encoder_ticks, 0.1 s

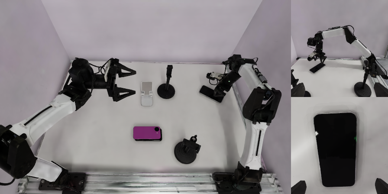R joints -5 139 126 -71 -9 -59, 497 -413 66, 11 14 -98, 82 -57 1, 94. L joints -27 88 70 19 62 -2, 302 79 376, 1 -100 0, -100 -1 2, 94. Camera -103 34 888, 55 -1 -84, 0 -100 1
1993,3627,3482,1238,1948,1372,94,1745,3046,2847,2261,2759,2022,94

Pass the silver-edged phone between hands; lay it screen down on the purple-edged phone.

1992,3641,3493,1223,1954,1370,94,1745,3046,2847,2261,2759,2022,94
